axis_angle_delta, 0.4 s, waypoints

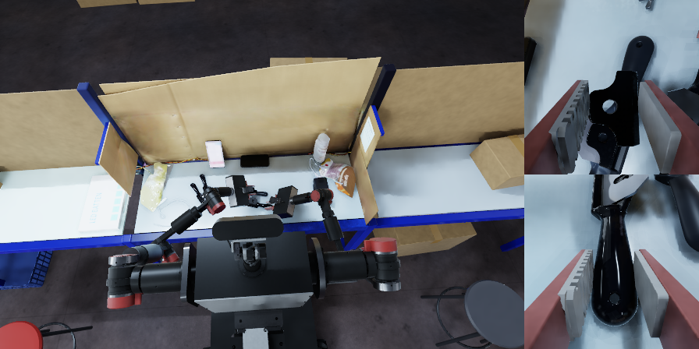R 400 -67 18, 21 67 -71, 96 -29 1, 24. L 468 6 59, 37 -58 -73, -92 -13 -37, 30. Camera -181 -31 1321, 50 -1 -86, -6 -100 -2

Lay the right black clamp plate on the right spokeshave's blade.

right gripper: 0.0
left position: -4.3 0.0 -0.1; rotation: 0.16 -0.39 -0.91 23.3; gripper: 2.4
